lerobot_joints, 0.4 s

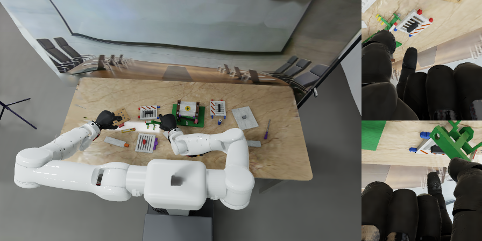R joints -31 -78 -24 -81 12 43 -50, 460 133 101, 22 78 -59, -95 4 -30, 24, tips 8 -129 187, 11 -163 188, -3 -130 114, 11 -124 105, 25 -126 96. L joints 94 19 -48 -108 19 -11 41, 381 359 210, 8 -44 -90, 97 -18 17, 24, tips -14 140 200, -13 162 187, -25 138 99, -4 131 97, 12 130 94. Camera -166 -34 1308, 47 3 -88, 5 -100 -1
{"right_j1.pos": -31.0, "right_j2.pos": -78.0, "right_j3.pos": -24.5, "right_j4.pos": -81.2, "right_j5.pos": 11.6, "right_j6.pos": 42.7, "right_j7.pos": -50.0, "right_grip.pos": 24, "right_thumb_x.pos": 8.5, "right_thumb_y.pos": -129.5, "right_thumb_z.pos": 186.9, "right_index_x.pos": 10.7, "right_index_y.pos": -162.5, "right_index_z.pos": 187.8, "right_middle_x.pos": -3.4, "right_middle_y.pos": -130.3, "right_middle_z.pos": 114.1, "right_ring_x.pos": 11.1, "right_ring_y.pos": -123.9, "right_ring_z.pos": 105.2, "right_little_x.pos": 25.0, "right_little_y.pos": -126.5, "right_little_z.pos": 96.4, "left_j1.pos": 94.0, "left_j2.pos": 18.8, "left_j3.pos": -47.7, "left_j4.pos": -107.8, "left_j5.pos": 19.1, "left_j6.pos": -10.9, "left_j7.pos": 40.7, "left_grip.pos": 23, "left_thumb_x.pos": -13.8, "left_thumb_y.pos": 140.3, "left_thumb_z.pos": 199.8, "left_index_x.pos": -13.2, "left_index_y.pos": 161.6, "left_index_z.pos": 187.2, "left_middle_x.pos": -24.7, "left_middle_y.pos": 138.2, "left_middle_z.pos": 98.8, "left_ring_x.pos": -3.8, "left_ring_y.pos": 130.5, "left_ring_z.pos": 97.4, "left_little_x.pos": 11.7, "left_little_y.pos": 129.6, "left_little_z.pos": 93.7}

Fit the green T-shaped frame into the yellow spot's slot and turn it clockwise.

{"right_j1.pos": -32.2, "right_j2.pos": -80.5, "right_j3.pos": -23.9, "right_j4.pos": -78.1, "right_j5.pos": 11.7, "right_j6.pos": 42.4, "right_j7.pos": -50.5, "right_grip.pos": 27, "right_thumb_x.pos": 8.7, "right_thumb_y.pos": -129.6, "right_thumb_z.pos": 186.7, "right_index_x.pos": 10.9, "right_index_y.pos": -162.2, "right_index_z.pos": 187.6, "right_middle_x.pos": -3.4, "right_middle_y.pos": -130.3, "right_middle_z.pos": 114.1, "right_ring_x.pos": 11.1, "right_ring_y.pos": -123.9, "right_ring_z.pos": 105.2, "right_little_x.pos": 24.9, "right_little_y.pos": -126.5, "right_little_z.pos": 96.4, "left_j1.pos": 94.0, "left_j2.pos": 18.8, "left_j3.pos": -47.7, "left_j4.pos": -107.8, "left_j5.pos": 19.1, "left_j6.pos": -10.9, "left_j7.pos": 40.7, "left_grip.pos": 25, "left_thumb_x.pos": -13.1, "left_thumb_y.pos": 140.8, "left_thumb_z.pos": 199.5, "left_index_x.pos": -12.8, "left_index_y.pos": 160.9, "left_index_z.pos": 186.9, "left_middle_x.pos": -24.7, "left_middle_y.pos": 138.2, "left_middle_z.pos": 98.8, "left_ring_x.pos": -3.8, "left_ring_y.pos": 130.5, "left_ring_z.pos": 97.4, "left_little_x.pos": 11.7, "left_little_y.pos": 129.6, "left_little_z.pos": 93.7}
